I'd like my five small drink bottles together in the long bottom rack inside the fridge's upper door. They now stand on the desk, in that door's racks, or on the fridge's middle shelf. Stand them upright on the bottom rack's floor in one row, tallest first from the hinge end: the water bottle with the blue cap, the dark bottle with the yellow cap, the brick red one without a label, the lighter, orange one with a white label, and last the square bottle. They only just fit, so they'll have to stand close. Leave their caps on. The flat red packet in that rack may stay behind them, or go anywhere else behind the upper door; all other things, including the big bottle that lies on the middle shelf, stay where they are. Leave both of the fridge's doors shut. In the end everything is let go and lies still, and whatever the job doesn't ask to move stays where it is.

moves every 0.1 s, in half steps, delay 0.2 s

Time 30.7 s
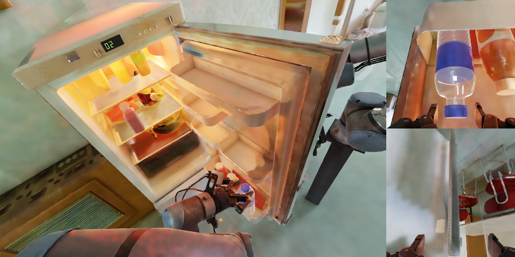C543 R556645343476550417596500473087 L509665333573550547446500584054

hold
L500500500500500500460
L500500500500500500468
L500500500500500500468
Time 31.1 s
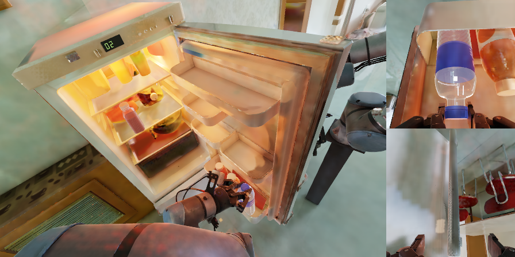C543 R556645343476550417596500473087 L509666333573550547446500584032

L500500500500500500468
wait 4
L500474500
L500448500
L499424502
L501406503
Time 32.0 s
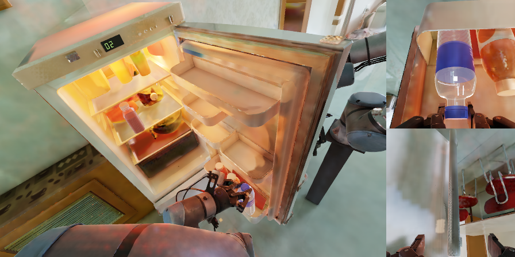C543 R556645343476550417596500473087 L509665333573550546446500584032

L496404499502500497490
L491404496505500493490
L487410491506500492490
L484414489508500488490
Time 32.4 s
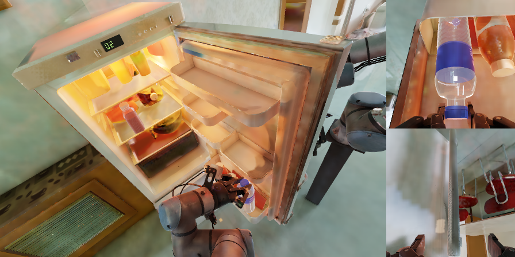C543 R556645343476550417596500473087 L509654333573550547446500584032

L480422486508500488490
L477428484507500490490
L472444481505500493490
L469460478
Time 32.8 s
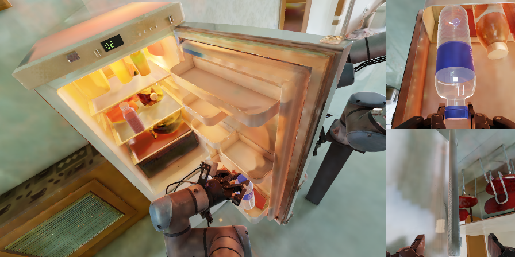C543 R556645343476550417596500473087 L507646332575546548446500584032

L470474480502500501490
L470484480
L472490481499500504490
L472492481
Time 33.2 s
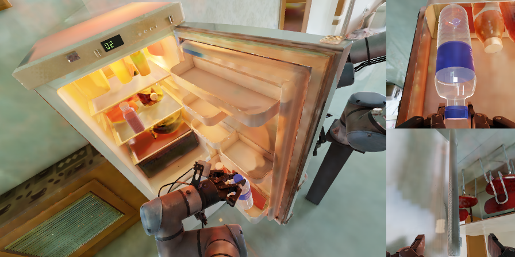C543 R556645343476550417596500473087 L504641329576544548446501584032

L475494483
L477494484498500503490
L479494485
L480494486
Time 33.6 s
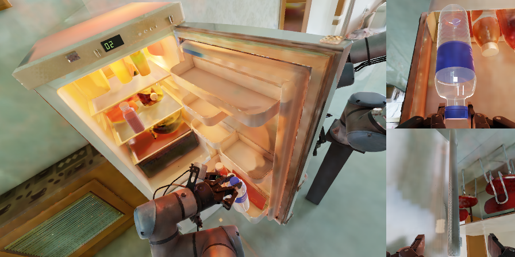C543 R556645343476550417596500473087 L500640327575546548446500584032

L482494488499500504490
L484494489
L485494490
L488494492
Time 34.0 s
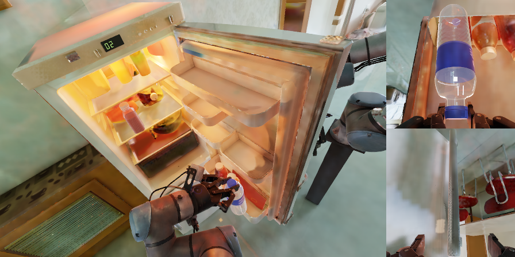C543 R556645343476550417596500473087 L498640325574547547446501584032

L490496493
L490494493
L492494494
L492494494499500502490
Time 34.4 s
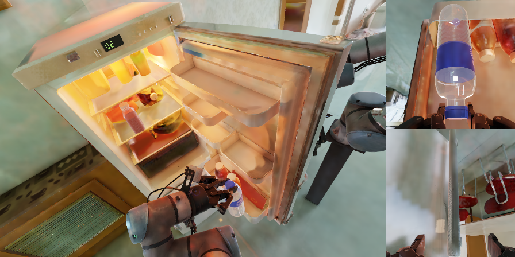C543 R556645343476550417596500473087 L496640324574548547446500584032

L492494494
L493496495
L493496495
L493496495
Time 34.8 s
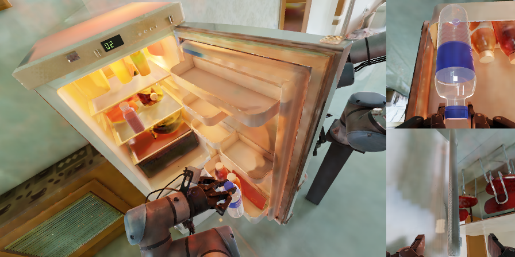C543 R556645343476550417596500473087 L495640323574549547446501584032

L493496495
L493494495
L493494495
L493494495502502501490
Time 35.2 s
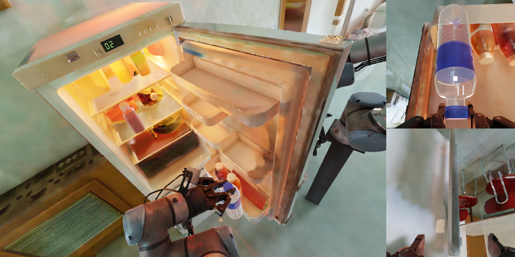C543 R556645343476550417596500473087 L494640323573549547446501584032

L493494495
L493494495
L495496497
L497496498
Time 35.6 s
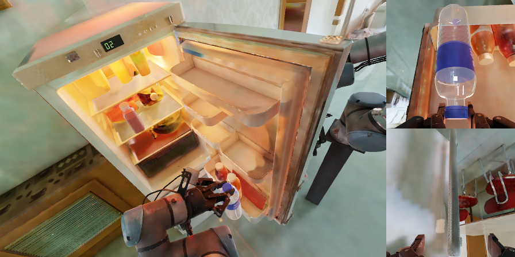C543 R556645343476550417596500473087 L494640322573550547446501584032

L498496499
L500494500
L500494500
L500494500
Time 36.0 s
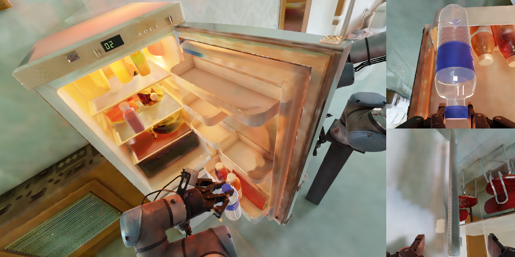C543 R556645343476550417596500473087 L493640322573550546446500584032

hold
hold
hold
hold
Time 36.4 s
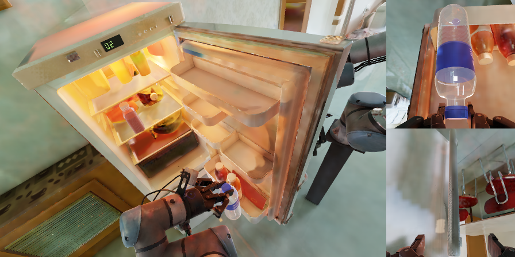C543 R556645343476550417596500473087 L493639322573549547446500584032

L493498514499496502490
L472490551499490502490
L440482605499482502490
L401478662499474502490
L365484708499466502490
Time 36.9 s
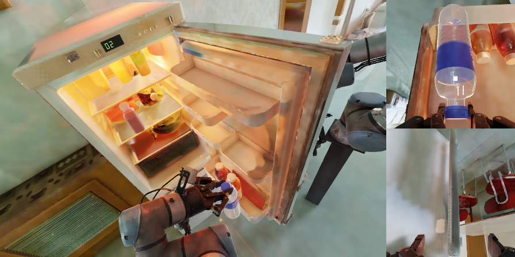C543 R556645343476550417596500473087 L492639324573550548445500584032

L386490674499472502490
L366506687500470500490
L359520684500468500490
L356532678500470500490
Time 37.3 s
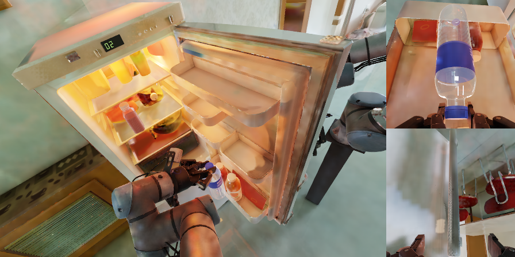C543 R556645343476550417596500473087 L477636347565550556435500576032

L375534647500474500490
L411528601500482500490
L444520561500488500490
L470514533500494500490
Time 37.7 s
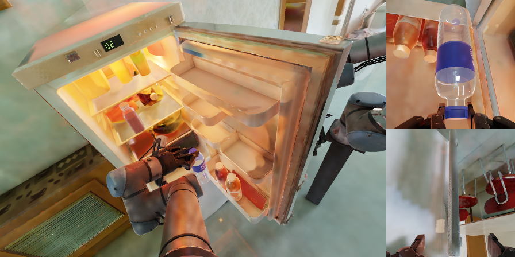C543 R556645343476550417596500473087 L462639367558550564426499568032

L484508516
L493506507
L498504503
hold
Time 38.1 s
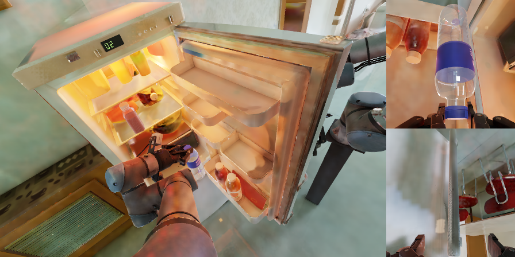C543 R556645343476550417596500473087 L458640370557550565425499566032

hold
hold
hold
hold
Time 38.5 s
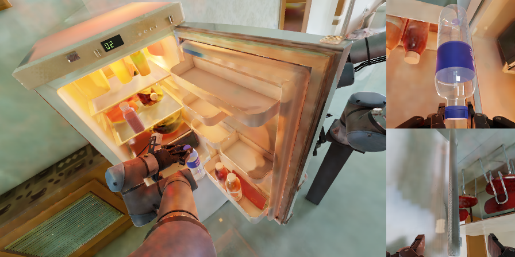C543 R556645343476550417596500473087 L458640371557550565425499566032

L511500505501500498490
L521500512502500497490
L523500513
L528500516503500495490
L532500520505500496490
L528500516505500496490
L531502519505500496490
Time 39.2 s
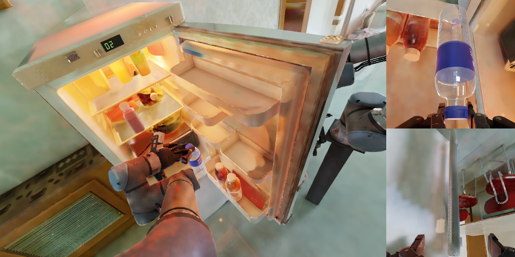C543 R556645343476550417596500473087 L461640372557549566425500566032

L532502520506500495490
L528502516505500496490
L531500519505500496490
L534500518506500495490
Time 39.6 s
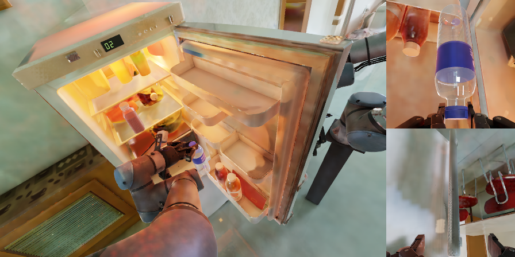C543 R556645343476550417596500473087 L465640375558546567425499566032

L529500518503500495490
L529504518
L531510519
L528520519
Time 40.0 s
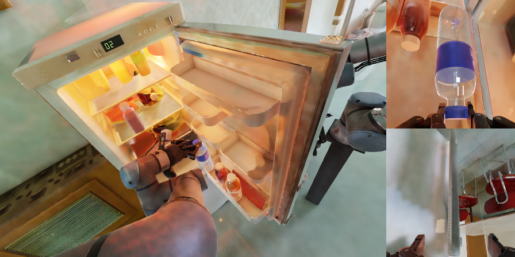C543 R556645343476550417596500473087 L468640377559543568425499566032

L524528519499500502490
L517526514
L514532512497500505490
L512536511494500505490
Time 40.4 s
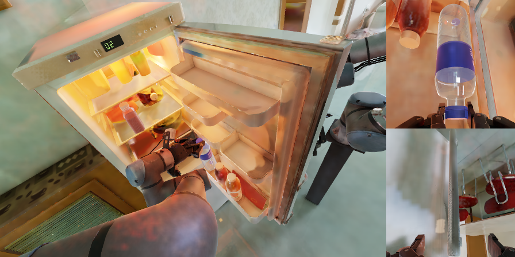C543 R556645343476550417596500473087 L471642379559543568425500566032

L509532508495500504490
L509534508495500504490
L509538508495500504490
L507532507495500504490
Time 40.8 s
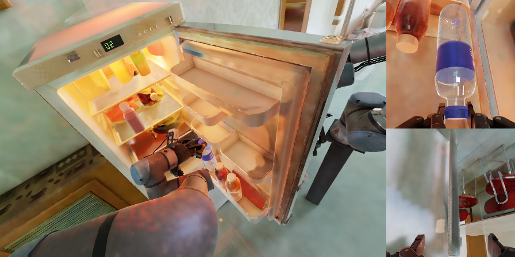C543 R556645343476550417596500473087 L473646381558545567425499566032

L507536507
L505540506495500504490
L504534505
L502536504
